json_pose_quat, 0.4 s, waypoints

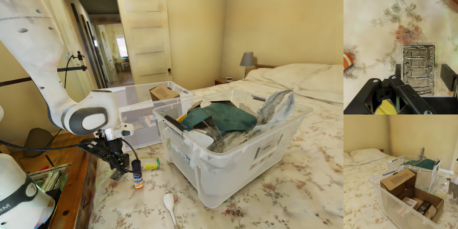R 270 107 -36, -8 -9 -99, -68 73 -1, 61. Camera 394 -385 431, 24 86 -45, 95 -31 -8
{"arm": {"position": [0.270, 0.107, -0.036], "rotation": [0.053, 0.367, -0.928, 0.027], "gripper": 0.061}}

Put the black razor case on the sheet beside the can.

{"arm": {"position": [0.285, 0.099, 0.134], "rotation": [0.055, 0.391, -0.918, 0.035], "gripper": 0.060}}
